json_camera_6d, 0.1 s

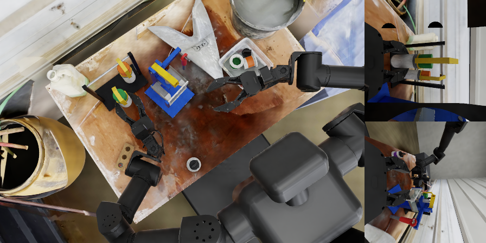R 105 -77 1020, -90 37 21, -35 -93 14, 65. L -234 -89 1139, -58 -77 28, 81 -58 7, 50. Camera 1210, 0 -12 -99
{"right": {"position": [0.105, -0.077, 1.020], "rotation": [-0.245, -0.052, -0.968, -0.352, -0.926, 0.139], "gripper": 0.065}, "left": {"position": [-0.234, -0.089, 1.139], "rotation": [-0.107, -0.266, -0.958, 0.809, -0.583, 0.072], "gripper": 0.050}}

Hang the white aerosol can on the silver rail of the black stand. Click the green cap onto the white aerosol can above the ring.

{"right": {"position": [0.105, -0.077, 1.020], "rotation": [-0.246, -0.053, -0.968, -0.352, -0.925, 0.140], "gripper": 0.065}, "left": {"position": [-0.244, -0.092, 1.138], "rotation": [-0.107, -0.270, -0.957, 0.801, -0.594, 0.078], "gripper": 0.008}}
